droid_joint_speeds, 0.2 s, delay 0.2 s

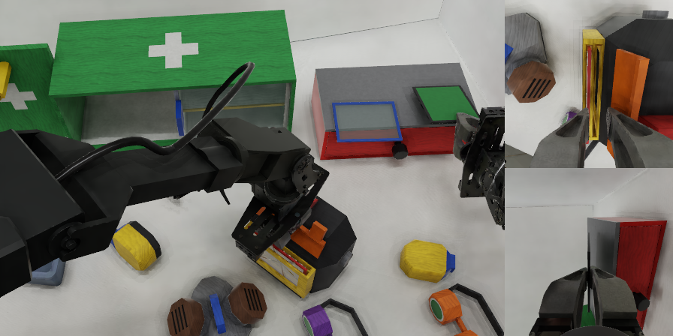R joints -4 21 60 -1 -65 90, 417 -314 140, 96 -3 -29, -29 1 -96, 3. L joints -50 14 21 0 52 -98, 237 -8 131, 1 -3 -100, 71 -71 3, 14. Camera -104 59 826, 55 -4 -83, -7 -100 0

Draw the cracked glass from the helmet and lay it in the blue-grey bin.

[0.00, 0.00, 0.00, 0.00, 0.00, 0.00, 1.00, 0.00, 0.05, 0.03, 0.01, -0.08, 0.00, 0.82]
